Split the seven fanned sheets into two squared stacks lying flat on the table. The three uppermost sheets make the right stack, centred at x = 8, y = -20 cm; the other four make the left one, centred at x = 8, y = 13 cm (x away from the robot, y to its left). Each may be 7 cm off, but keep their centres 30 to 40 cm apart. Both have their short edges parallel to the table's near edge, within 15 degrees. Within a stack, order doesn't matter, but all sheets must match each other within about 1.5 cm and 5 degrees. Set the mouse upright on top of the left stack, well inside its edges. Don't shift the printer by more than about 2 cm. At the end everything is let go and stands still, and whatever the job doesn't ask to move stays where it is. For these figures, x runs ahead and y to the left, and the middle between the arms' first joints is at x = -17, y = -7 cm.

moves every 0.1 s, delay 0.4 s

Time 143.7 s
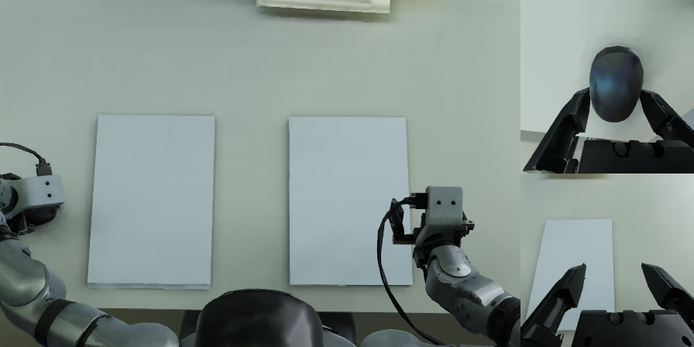C580 R565726278500573568600501498079e584655224 L400745278498600498523498403066e428684245

L500498504
L501498504
L500498503
hold
hold
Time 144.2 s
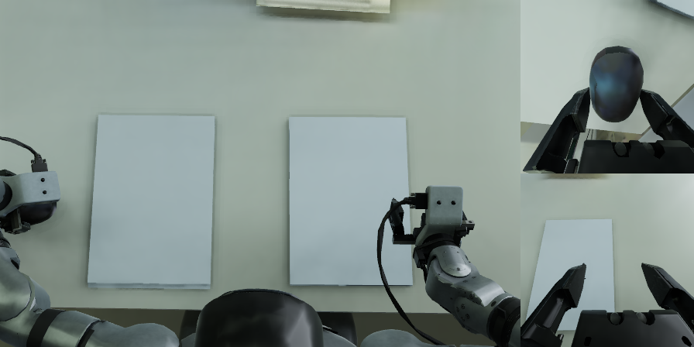C580 R565726278500573568600501498079e584655224 L402740279500600497523497403066e426679241

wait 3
L502500502500502501490e500499499
L509501507500508501490e500499501
L519503514500517502490e501498504
L530505520500526503490e503498507
L542508522499533503490e504497509
L551509521499539503490e504496511
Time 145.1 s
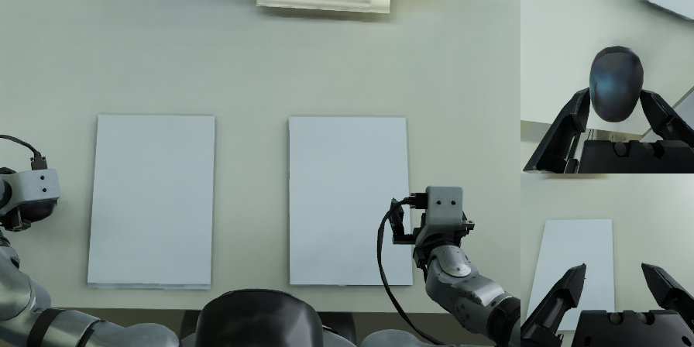C580 R565726278500573568600501498079e584655224 L403739280500600499521499402066e426679242

L558510516499543502490e505495512
L562509510499546502490e505494512
L564509502498546501490e506493512
L564510493497545500490e506493512
L558509485496542499490e506493511
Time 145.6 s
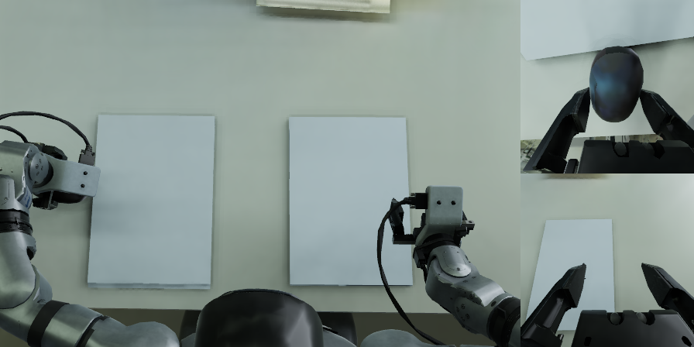C580 R565726278500573568600501498079e584655224 L419740290497600502479501402066e427677245

L551508480496538498490e505493509
L542506478496533498490e504494507
L532505480497525498490e504495506
L522503485497517499490e503497504
L513502492498509499490e502499503
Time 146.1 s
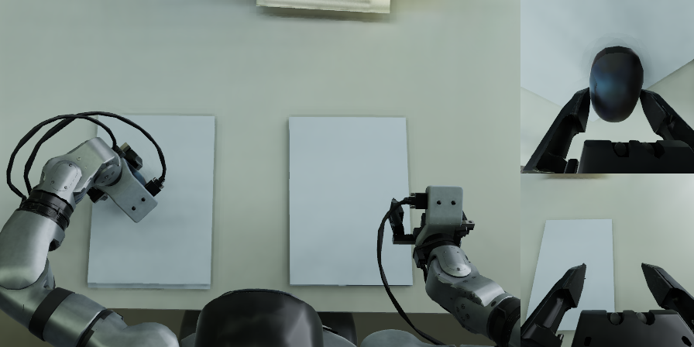C580 R565726278500573568600501498079e584655224 L444742289497600502424499435066e430674250

L507502497499504499490
L505501499
L505500500
L505500500
L505500500
